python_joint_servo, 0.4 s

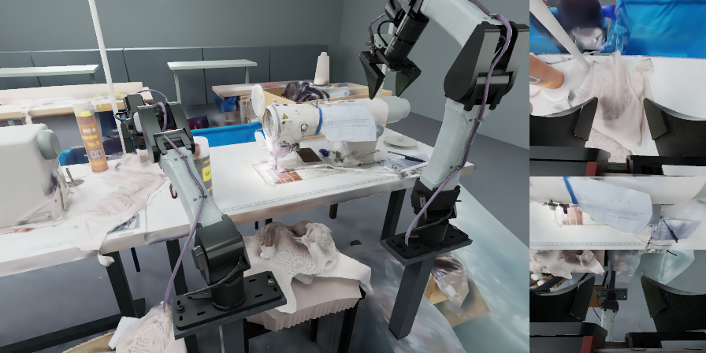R joints -10 85 110 -86 -5 -9, 278 -289 313, 48 0 -88, 0 -100 0, 87. L joints 12 153 136 -14 11 4, 688 369 82, 87 -1 -49, 1 -100 4, 86. Camera -394 322 480, 83 -31 -46, -35 -94 0
right.servo_j([-0.181, 1.486, 1.920, -1.506, -0.091, -0.157])
right.gripper.move(0.087)
left.servo_j([0.217, 2.663, 2.382, -0.240, 0.199, 0.073])
left.gripper.move(0.086)

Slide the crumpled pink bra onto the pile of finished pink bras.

left.servo_j([0.223, 2.695, 2.435, -0.132, 0.209, 0.071])
left.gripper.move(0.087)
